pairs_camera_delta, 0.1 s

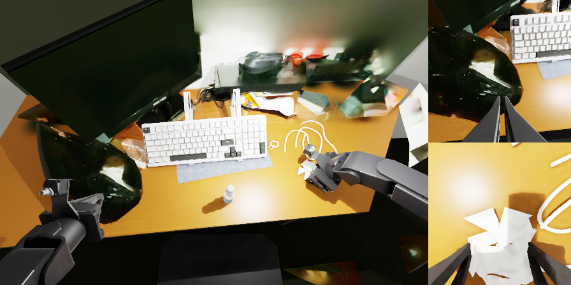R 336 104 638, -13 25 96, 66 -70 27, 66. L -267 130 438, 0 -34 94, 100 -1 -1, 5. Base. Camera 624, 0 -50 -87

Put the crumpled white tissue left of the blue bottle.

R: position x=+0 y=+2 z=+0 rotation rx=-0.4 ry=+0.0 rz=+0.0 grip=-16 | L: position x=+0 y=+0 z=+0 rotation rx=+0.0 ry=+0.1 rz=+0.0 grip=+1 | base forward=+0 left=+0 turn_left=+0.0
